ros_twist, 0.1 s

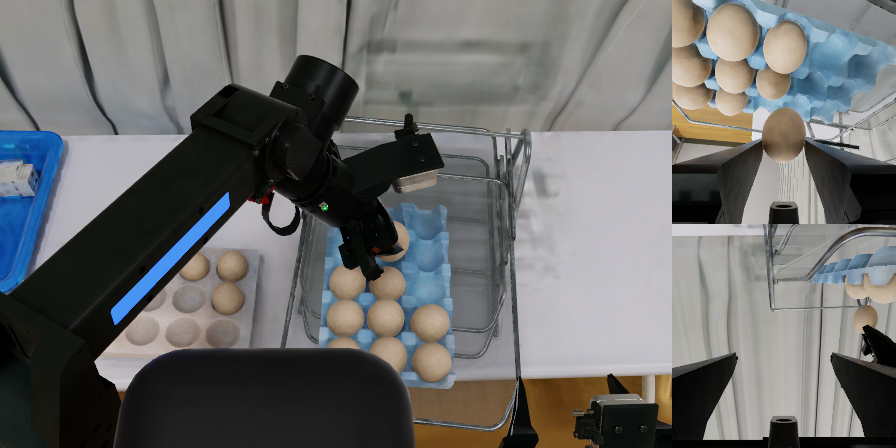R 250 -247 243, 99 2 -12, -2 100 1, 86. L 421 -88 258, 12 -60 -79, 98 21 -1, 39. Camera -7 -5 856, 59 -4 -80, -3 -100 3

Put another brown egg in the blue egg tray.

right_twist: {linear: {x: 0.000, y: 0.000, z: 0.000}, angular: {x: 0.00, y: 0.00, z: 0.00}}
right_gripper: {position: 0.086}
left_twist: {linear: {x: -0.048, y: -0.122, z: -0.095}, angular: {x: 0.01, y: 0.02, z: -0.09}}
left_gripper: {position: 0.032}
